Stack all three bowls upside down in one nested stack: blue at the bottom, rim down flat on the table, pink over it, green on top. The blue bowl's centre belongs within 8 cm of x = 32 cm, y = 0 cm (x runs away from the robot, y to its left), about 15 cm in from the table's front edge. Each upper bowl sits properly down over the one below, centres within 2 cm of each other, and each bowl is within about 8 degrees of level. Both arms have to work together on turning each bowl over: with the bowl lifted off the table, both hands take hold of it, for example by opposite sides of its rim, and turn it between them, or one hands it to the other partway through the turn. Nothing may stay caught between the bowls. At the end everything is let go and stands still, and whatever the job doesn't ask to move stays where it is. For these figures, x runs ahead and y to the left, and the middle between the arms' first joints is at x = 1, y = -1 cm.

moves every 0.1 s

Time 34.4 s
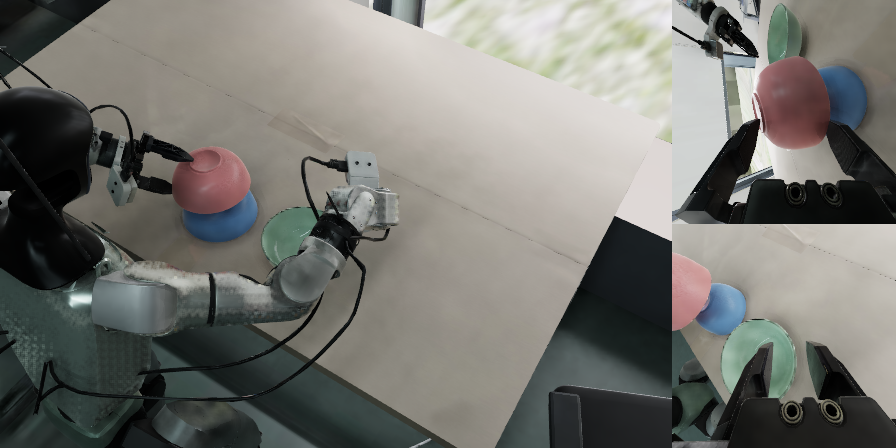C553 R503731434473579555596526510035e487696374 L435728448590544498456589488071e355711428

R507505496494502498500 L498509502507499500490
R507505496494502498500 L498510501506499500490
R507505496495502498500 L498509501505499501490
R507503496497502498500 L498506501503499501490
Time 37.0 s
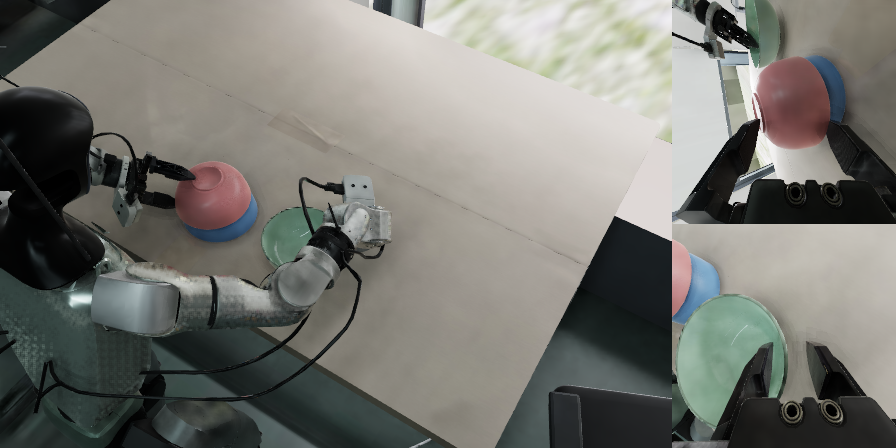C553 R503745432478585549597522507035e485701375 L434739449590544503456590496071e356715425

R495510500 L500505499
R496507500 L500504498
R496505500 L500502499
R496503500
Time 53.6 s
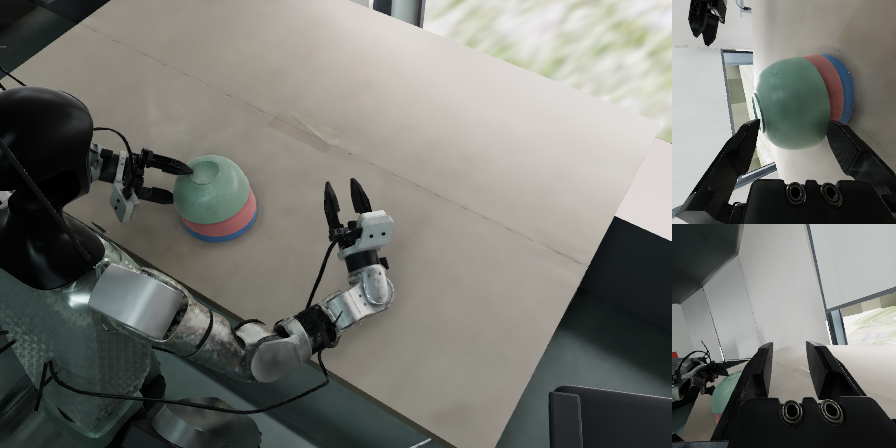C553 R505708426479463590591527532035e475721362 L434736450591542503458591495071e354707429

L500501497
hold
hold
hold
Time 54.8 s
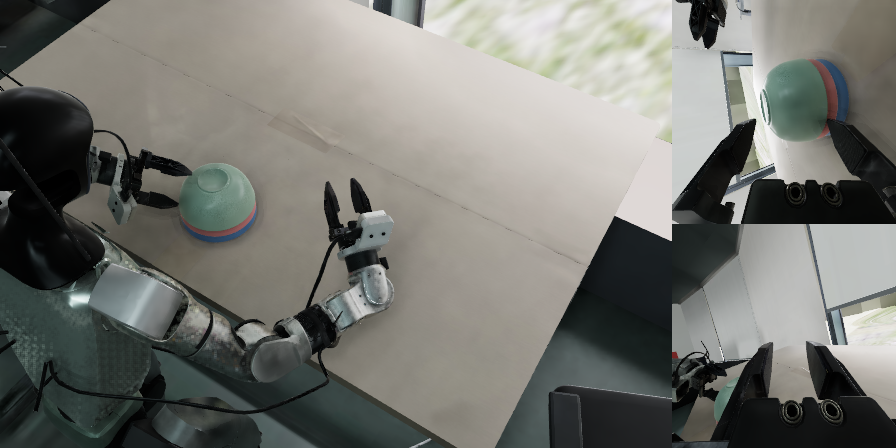C553 R505708426479463590591527532035e475721362 L433737448591542502458590494080e352706428

L481498501
L475487501
L473476500
L473468506
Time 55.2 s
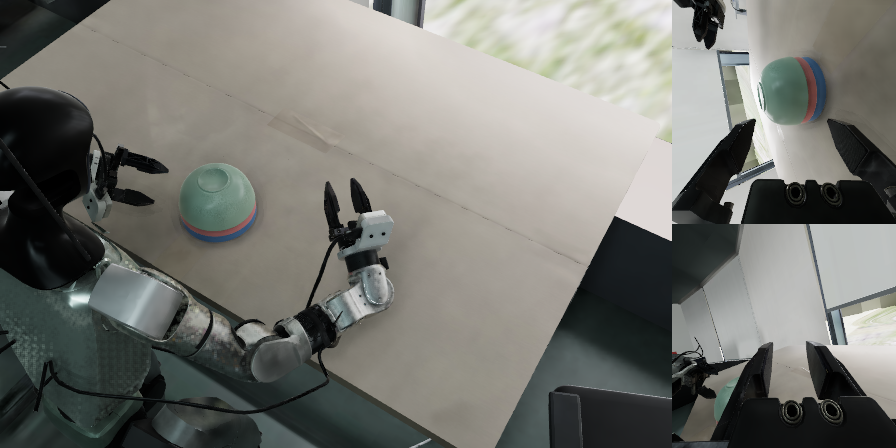C553 R505708426479463590591527532035e475721362 L423735449589545502455589496081e347699426

L476464512500500496500
L486474511500500496500
L496485508500499496500
L501492505500499497500
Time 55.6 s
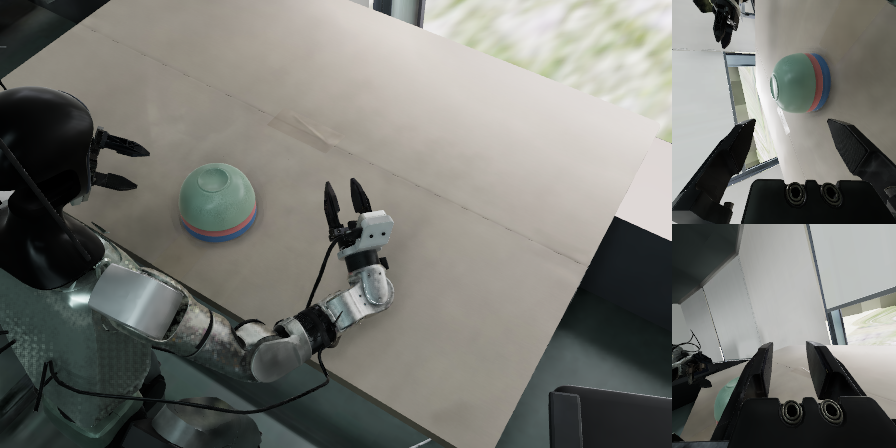C553 R505708426479463590591527532035e475721362 L417727451590543501457590496081e346688426

L500497504
L500497504
L500498504
L500498503
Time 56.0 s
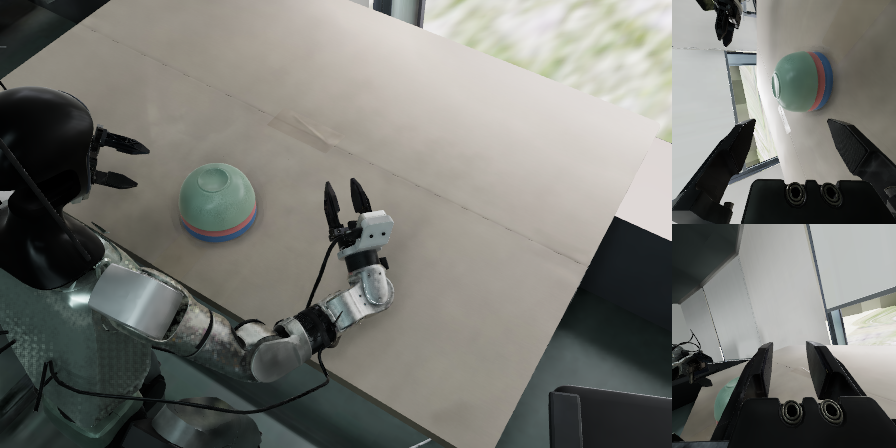C553 R505708426479463590591527532035e475721362 L417726451591542502458591496081e346688426

hold
hold
hold
hold
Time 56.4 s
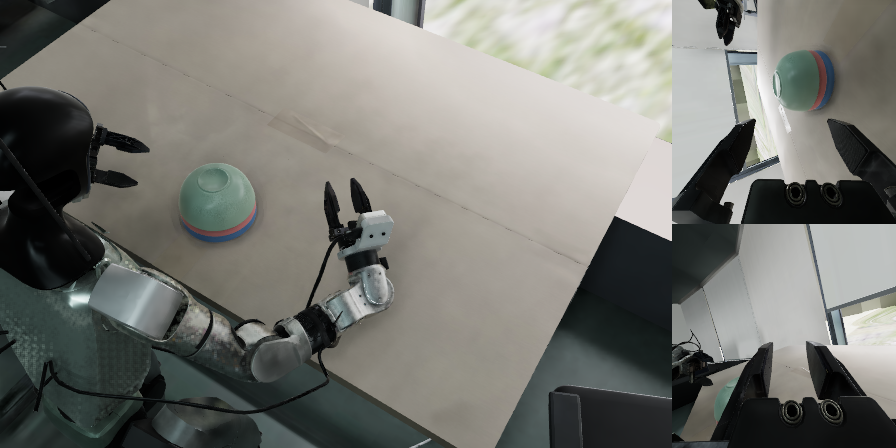C553 R505708426479463590591527532035e475721362 L417726452591542502458591495081e346688426

hold
hold
hold
hold
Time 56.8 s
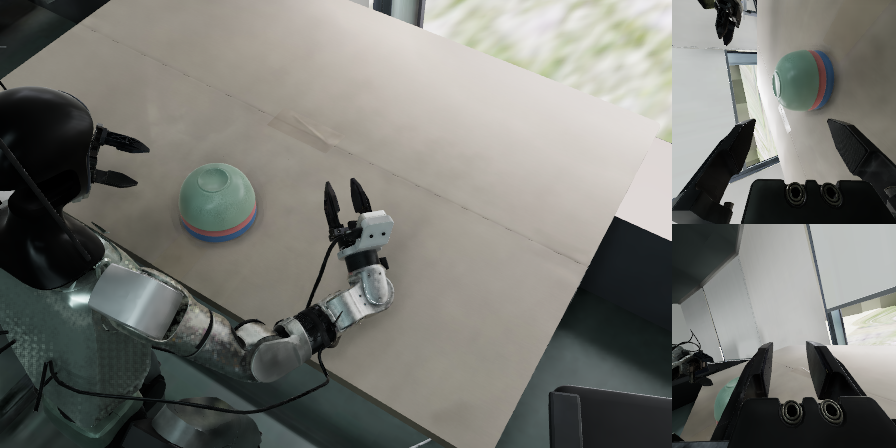C553 R505708426479463590591527532035e475721362 L417726452591542502458591495081e346688426

hold
hold
hold
hold
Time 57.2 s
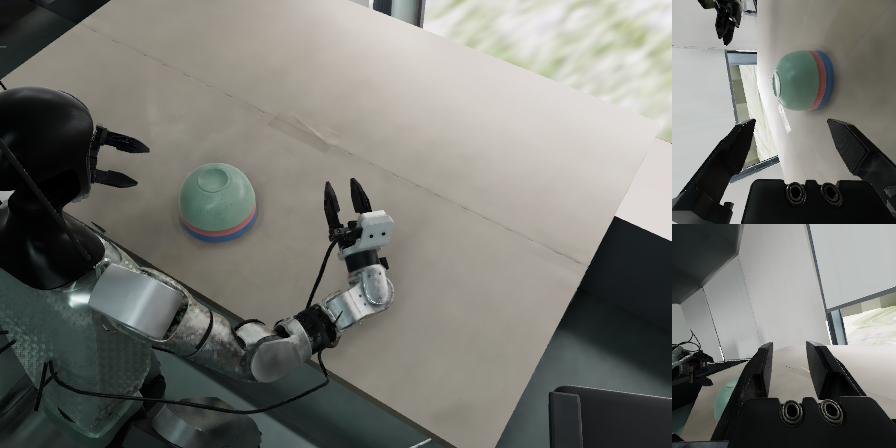C553 R505708426479463590591527532035e475721362 L417726452591542502458591495081e346688426

hold
hold
hold
hold
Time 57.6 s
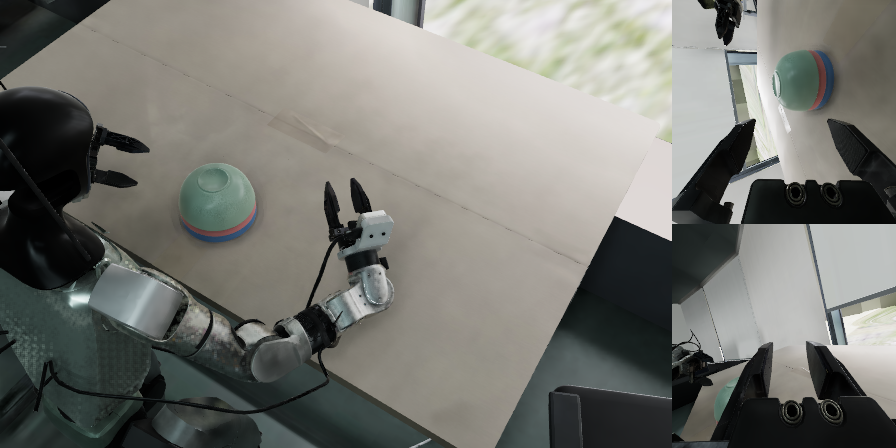C553 R505708426479463590591527532035e475721362 L417726452591542502458591495081e346688426

done
